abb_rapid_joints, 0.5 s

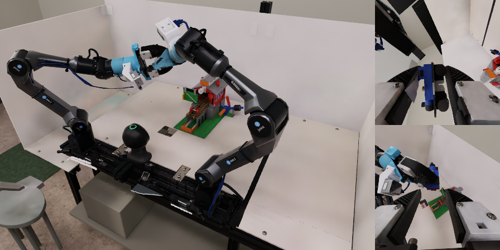R joints 81 54 -73 -37 62 16, 167 -49 526, 62 64 -45, 79 -52 34, 57. L joints -44 56 -34 39 -32 78, 204 -6 501, 46 -87 16, 44 7 -90, 53. Camera -543 -509 840, 71 40 -57, 49 -87 0
T_ROB_R: MoveAbsJ [81.1,53.6,-73.0,-37.0,62.3,15.7], vmax, fine, tool0;
T_ROB_R: g_MoveTo 56.8;
T_ROB_L: MoveAbsJ [-44.4,56.3,-34.2,38.6,-32.1,77.9], vmax, fine, tool0;
T_ROB_L: g_MoveTo 52.8;

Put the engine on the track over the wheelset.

T_ROB_R: MoveAbsJ [78.8,54.6,-72.9,-35.2,60.7,14.1], vmax, fine, tool0;
T_ROB_R: g_MoveTo 56.4;
T_ROB_L: MoveAbsJ [-44.5,56.4,-34.0,38.3,-32.6,78.0], vmax, fine, tool0;
T_ROB_L: g_MoveTo 12.9;
